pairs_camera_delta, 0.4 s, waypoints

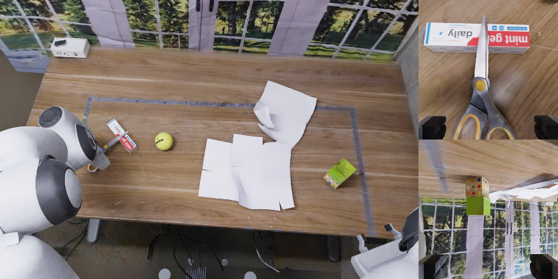R 481 271 968, -32 -85 41, -95 29 -14, 76. L -392 36 1159, 12 35 93, 66 67 -33, 78. Camera 1128, 0 -44 -90

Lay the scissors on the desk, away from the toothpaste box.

R: position x=+0 y=+0 z=+0 rotation rx=-0.1 ry=+0.0 rz=+0.0 grip=+1 | L: position x=-4 y=-6 z=+11 rotation rx=+0.1 ry=+0.1 rz=+0.9 grip=-1
